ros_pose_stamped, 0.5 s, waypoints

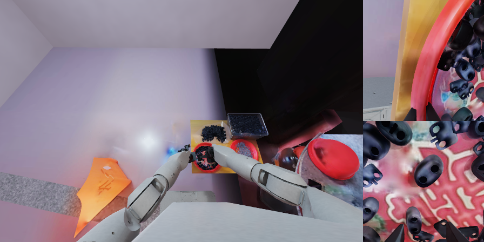R 415 -166 31, -1 -1 -100, 98 17 -1, 35. L 411 -35 28, 6 -37 -93, 17 -91 38, 7. Base. Camera 161 59 1106, 49 0 -87, 0 -100 0
right_pose: {position: {x: 0.4151, y: -0.1663, z: 0.0312}, orientation: {x: -0.643, y: -0.766, z: 0.005, w: 0.002}}
right_gripper: {position: 0.0348}
left_pose: {position: {x: 0.4105, y: -0.0346, z: 0.0285}, orientation: {x: 0.977, y: 0.090, z: 0.014, w: 0.193}}
left_gripper: {position: 0.0073}
base: {forward: 0.0000, left: 0.0000, turn_left: 0.000}

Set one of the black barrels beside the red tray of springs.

right_pose: {position: {x: 0.4055, y: -0.1655, z: 0.0264}, orientation: {x: -0.667, y: -0.745, z: 0.005, w: 0.011}}
right_gripper: {position: 0.0337}
left_pose: {position: {x: 0.4107, y: -0.0348, z: 0.0307}, orientation: {x: 0.977, y: 0.092, z: 0.013, w: 0.194}}
left_gripper: {position: 0.0028}
